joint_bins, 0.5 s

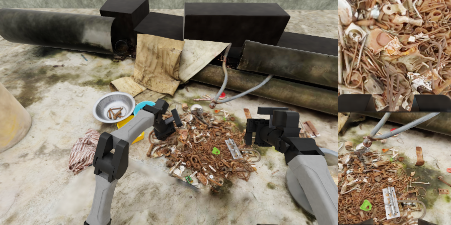R joints 0 72 71 -41 0 0, 337 -304 231, 74 1 -68, 1 -100 0, 74. L joints -24 129 110 -54 18 46, 430 88 64, 13 -40 -91, -95 -30 -1, 16. Camera -51 34 848, 64 3 -76, 3 -100 -1

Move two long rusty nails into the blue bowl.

128 128 128 128 128 128 255 126 138 137 129 128 127 53
